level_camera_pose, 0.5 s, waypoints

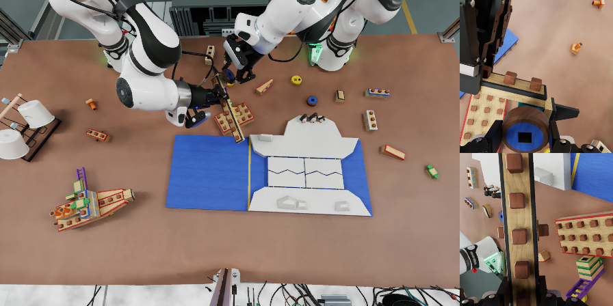R -38 685 448, 64 67 38, -69 72 -9, 32. L -15 654 526, -52 85 3, -51 -34 79, 51. Camera 936, -2 94 33, 100 2 0
R491671362564567538431572491032 L496663381448585503449466579051

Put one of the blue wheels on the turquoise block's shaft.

R491671362564567537431572491000 L495665382448585503449466579012
